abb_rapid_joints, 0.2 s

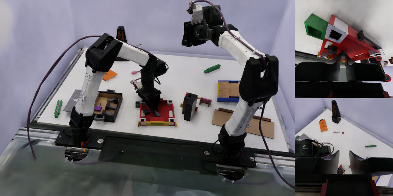R joints 25 79 81 -25 -11 -5, 367 -101 314, 74 55 -39, 60 -80 0, 34. L joints -42 115 79 -56 11 -83, 218 22 23, -15 -10 -98, 65 -76 -2, 13. Camera -714 -79 863, 77 11 -63, 14 -99 0
T_ROB_R: MoveAbsJ [25.5,78.6,80.6,-25.4,-10.5,-4.7], vmax, fine, tool0;
T_ROB_R: g_MoveTo 34.3;
T_ROB_L: MoveAbsJ [-41.9,115.3,79.2,-56.1,10.8,-82.6], vmax, fine, tool0;
T_ROB_L: g_MoveTo 13.2;

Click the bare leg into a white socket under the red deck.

T_ROB_R: MoveAbsJ [20.9,71.5,79.3,-30.0,-10.6,-4.9], vmax, fine, tool0;
T_ROB_R: g_MoveTo 34.7;
T_ROB_L: MoveAbsJ [-40.8,109.5,78.2,-54.4,13.2,-75.4], vmax, fine, tool0;
T_ROB_L: g_MoveTo 0.0;
